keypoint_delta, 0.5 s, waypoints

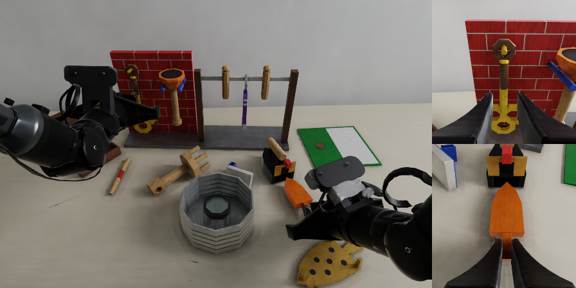R 164 425 339, -24 65 72, 95 0 31, 9. L -186 292 518, 5 19 98, 100 1 -6, 23. Camera 452, -1 62 78, 100 2 0

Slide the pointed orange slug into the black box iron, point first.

R497501508508503501492503496 L500500500505501500496501500
